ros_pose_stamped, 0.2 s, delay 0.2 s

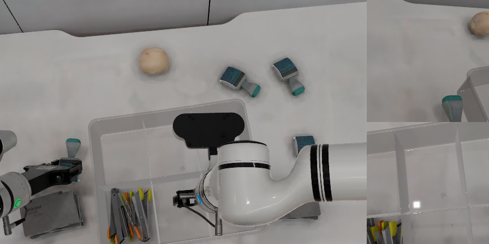R 303 13 93, 11 12 -99, -2 -99 -12, 52. L 391 244 71, 42 -38 -82, -21 -92 32, 38. Camera 162 54 939, 32 -3 -95, -10 -99 0
right_pose: {position: {x: 0.3034, y: 0.0126, z: 0.0934}, orientation: {x: -0.997, y: 0.014, z: -0.053, w: 0.059}}
right_gripper: {position: 0.0518}
left_pose: {position: {x: 0.3909, y: 0.2439, z: 0.0706}, orientation: {x: 0.952, y: -0.066, z: 0.235, w: 0.185}}
left_gripper: {position: 0.0382}

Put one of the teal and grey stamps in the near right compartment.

right_pose: {position: {x: 0.3344, y: -0.1076, z: 0.0957}, orientation: {x: -0.999, y: 0.032, z: 0.012, w: 0.024}}
right_gripper: {position: 0.0516}
left_pose: {position: {x: 0.3903, y: 0.2041, z: 0.1237}, orientation: {x: 0.937, y: -0.196, z: 0.241, w: 0.158}}
left_gripper: {position: 0.0213}
